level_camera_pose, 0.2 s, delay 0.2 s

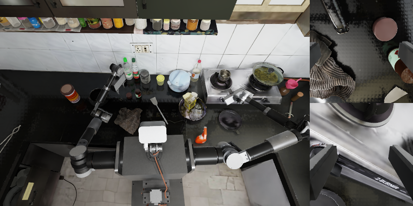R 597 1130 729, 22 70 68, 80 -53 29, 45. L -320 1174 806, 0 100 0, 48 0 88, 67. Camera 1358, -2 87 50, 100 2 0
R649783432522570568580447529045 L420793452500600500548500588067

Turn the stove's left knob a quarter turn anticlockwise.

R648796423510549587545420539045 L420793452500600500547500588066
